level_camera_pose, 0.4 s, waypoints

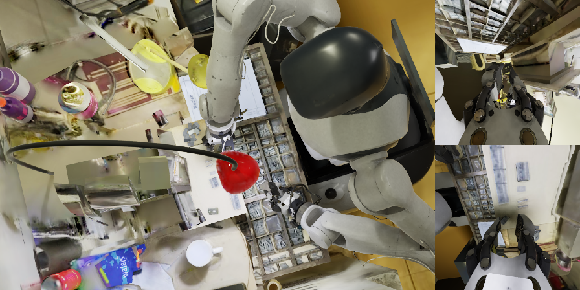R 3 1647 248, 0 93 -36, -98 -6 -16, 32. L 164 1743 129, -64 59 49, -69 -16 -71, 11. Camera 1805, 0 99 16, 100 0 0
R501912312500593464402494484032 L541936282436559549431484429011

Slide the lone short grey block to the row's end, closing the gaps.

R501912314514595471414497449034 L541936282436559549431484429010
